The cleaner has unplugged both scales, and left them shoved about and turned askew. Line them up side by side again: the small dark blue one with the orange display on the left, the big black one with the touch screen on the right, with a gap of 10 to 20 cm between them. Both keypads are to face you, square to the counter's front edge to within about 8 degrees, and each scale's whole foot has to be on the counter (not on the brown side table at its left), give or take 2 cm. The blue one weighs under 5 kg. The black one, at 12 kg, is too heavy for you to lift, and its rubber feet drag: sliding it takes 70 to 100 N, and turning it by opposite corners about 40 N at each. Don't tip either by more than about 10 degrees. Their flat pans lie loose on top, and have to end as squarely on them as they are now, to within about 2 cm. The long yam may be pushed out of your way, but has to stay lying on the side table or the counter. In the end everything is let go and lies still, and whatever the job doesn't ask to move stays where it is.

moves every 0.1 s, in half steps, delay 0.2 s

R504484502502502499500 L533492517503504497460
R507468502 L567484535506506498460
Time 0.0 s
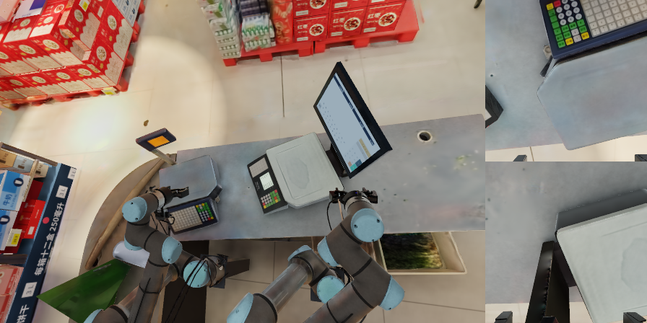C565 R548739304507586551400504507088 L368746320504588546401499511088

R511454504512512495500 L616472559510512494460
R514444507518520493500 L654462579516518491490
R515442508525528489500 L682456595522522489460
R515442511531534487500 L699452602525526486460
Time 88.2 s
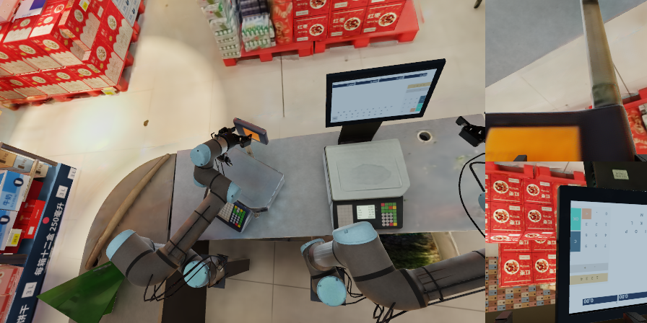C565 R640703353473523594404490475088 L445747384539568563415500552087

L499504508500472500500
L499504508500472500500
L498504510500472500500
L499506511500468500500
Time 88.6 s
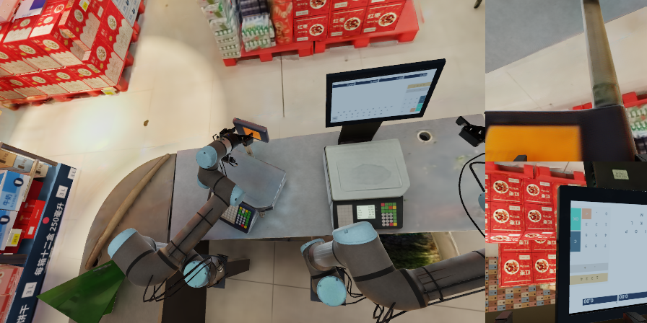C565 R640703353473523594404490475088 L445747385532567566410500543088

L499506514500462500500
L500504513500464500500
L499504511500468503500
L498504510500470503500
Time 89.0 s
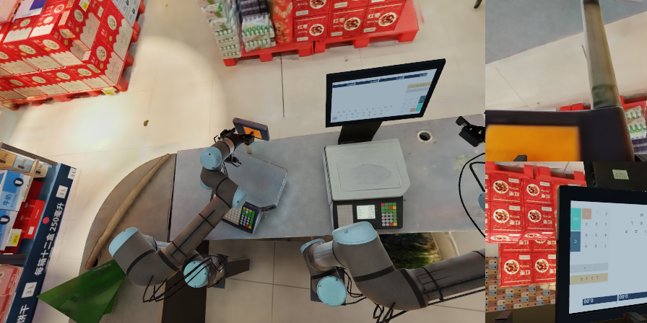C565 R640703353473523594404490475088 L445747385525567569406501533088

L498504510500472503500
L498504510500474500500
L498504510500474500500
L496502511500474500500
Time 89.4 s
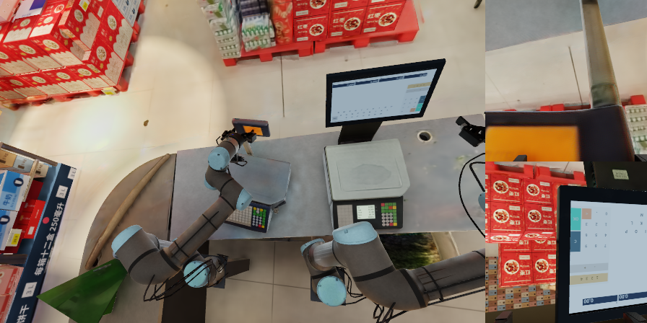C565 R640703353473523594404490475088 L445748386516568572402500521087

L496502511500472500500
L495502512500470500500
L495504512501468502500
L495504510501472502500
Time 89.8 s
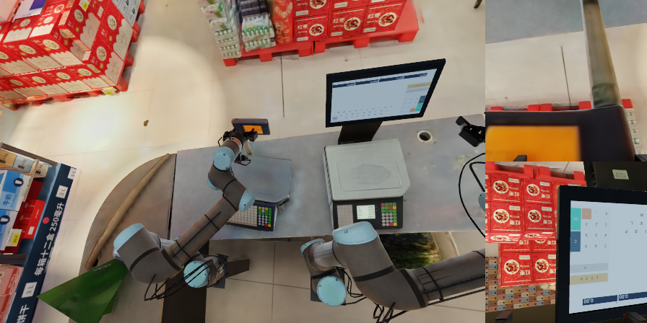C565 R640703353473523594404490475088 L445747387509568573401501512088

L495504510501474502500
L496504508500480500500
L495504507498482501500
L495502504501482502500
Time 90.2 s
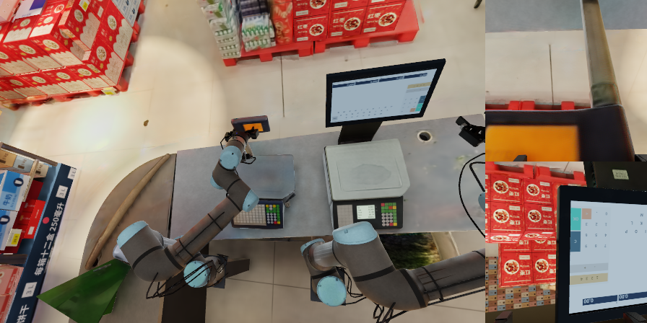C565 R640703353473523594404490475088 L445747388501568574400500501088

L495502497503484500500
L497502490504490502500
L497502484506492500500
L495502478507492502500
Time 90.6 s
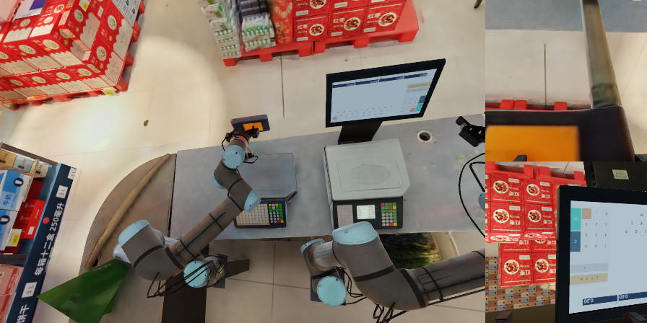C565 R640703353473523594404490475088 L445747388498568573400500496088

L496502477507494502500
L496504477506496500500
L499504477506498500500
L498494470
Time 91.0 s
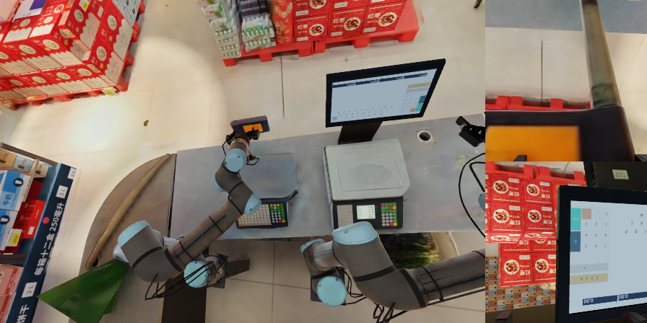C565 R640703353473523594404490475088 L445747385495566575400500494087

L499484464
L498472452
L498464442
L500472450
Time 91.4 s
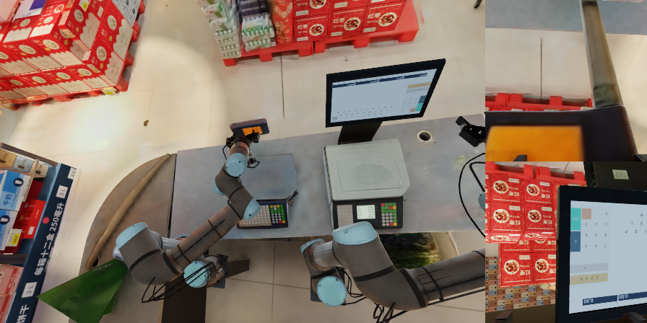C565 R640703353473523594404490475088 L445747382495565576400500493087

L500482463
L500492479
L499500490
L500500500
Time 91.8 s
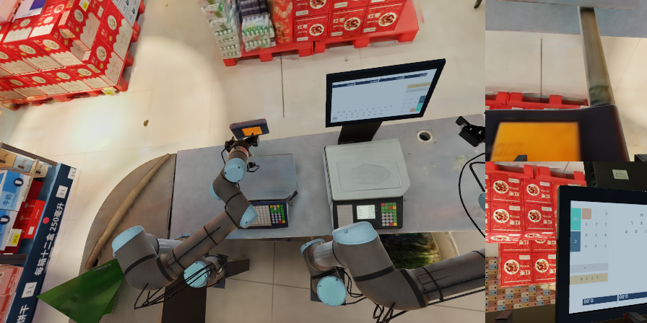C565 R640703353473523594404490475088 L445743376495564576400500493087

L500500500
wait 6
L489488475
L479474450
L463454413
L450440385
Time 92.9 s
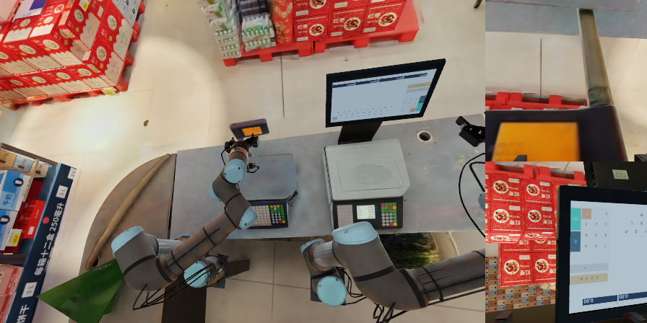C565 R640703353473523594404490475088 L444742375495564576400500493087

L443434370
L440430365
L442436373
L446440383
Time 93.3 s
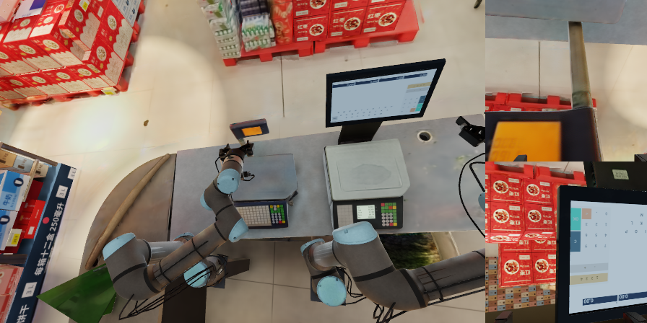C565 R640703353473523594404490475088 L440736363495564576400500493087

L453450401
L460458416
L472472442
L482482463
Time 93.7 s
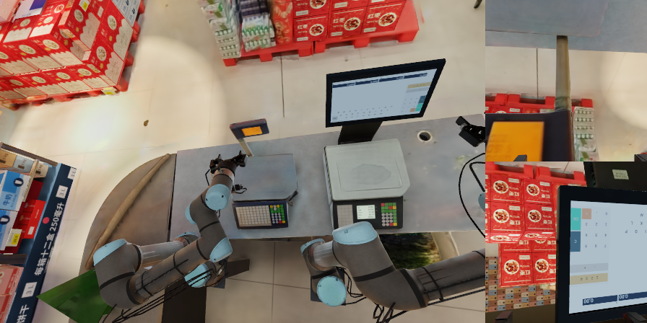C565 R640703353473523594404490475088 L433728349495564576400500493087

L490490479
L495496488
L498498494
hold
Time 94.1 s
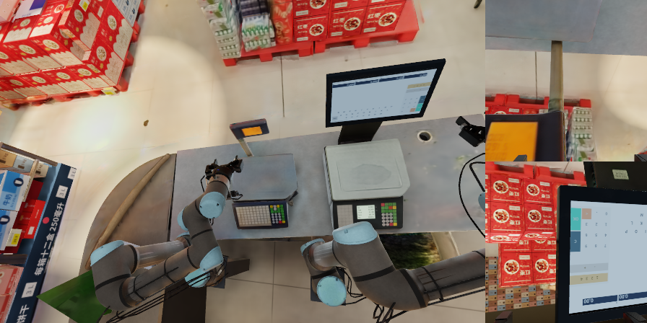C565 R640703353473523594404490475088 L431725343495564576400500493087

hold
hold
hold
hold
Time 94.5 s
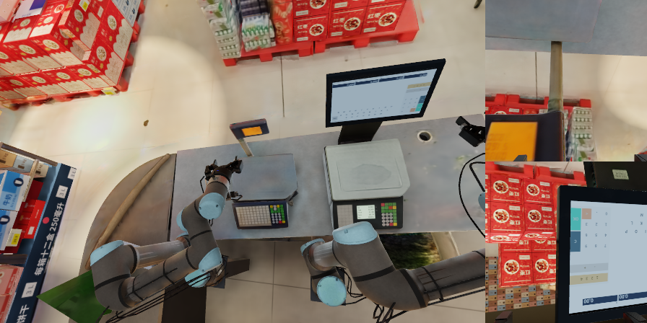C565 R640703353473523594404490475088 L430725343495564576400500493087

hold
hold
hold
hold
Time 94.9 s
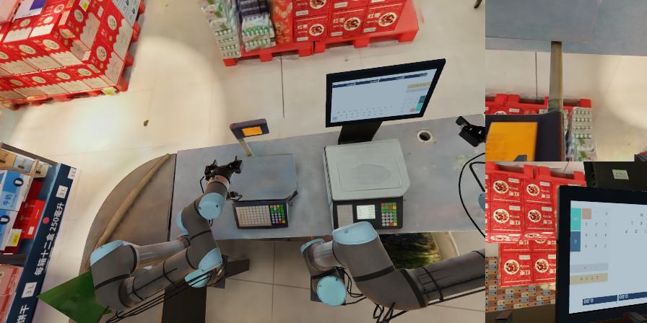C565 R640703353473523594404490475088 L430725343495564576400500493087

hold
hold
hold
hold
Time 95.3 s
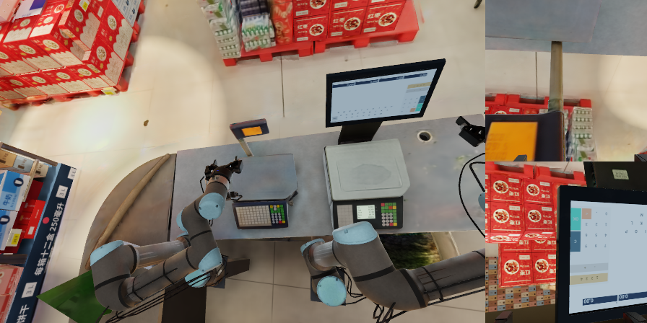C565 R640703353473523594404490475088 L430725343495564576400500493087

hold
hold
hold
hold
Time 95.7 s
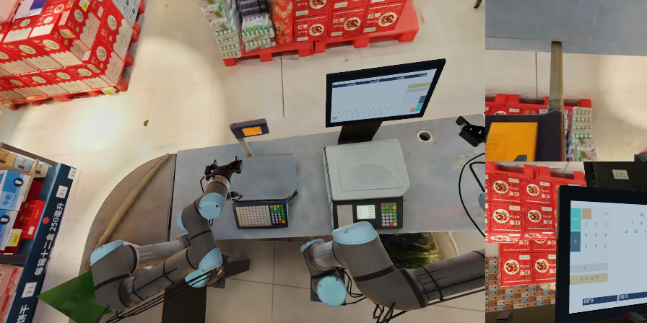C565 R640703353473523594404490475088 L430725343495564576400500493087

done
